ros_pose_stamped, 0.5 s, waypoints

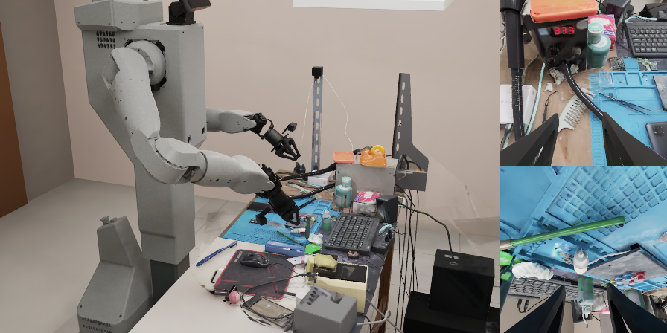R 515 -30 62, 41 38 -83, -66 75 2, 42. L 418 333 165, 81 -3 -58, -3 -100 0, 44. Camera 975 -1712 894, -33 88 -34, 94 35 0
right_pose: {position: {x: 0.5149, y: -0.0301, z: 0.0617}, orientation: {x: -0.336, y: 0.896, z: 0.112, w: 0.268}}
right_gripper: {position: 0.0421}
left_pose: {position: {x: 0.4178, y: 0.3329, z: 0.1653}, orientation: {x: 0.890, y: -0.014, z: 0.456, w: 0.008}}
left_gripper: {position: 0.0437}

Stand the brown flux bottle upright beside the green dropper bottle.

right_pose: {position: {x: 0.5432, y: -0.0142, z: 0.0231}, orientation: {x: -0.366, y: 0.885, z: 0.116, w: 0.266}}
right_gripper: {position: 0.0420}
left_pose: {position: {x: 0.4180, y: 0.3329, z: 0.1654}, orientation: {x: 0.890, y: -0.013, z: 0.456, w: 0.008}}
left_gripper: {position: 0.0435}
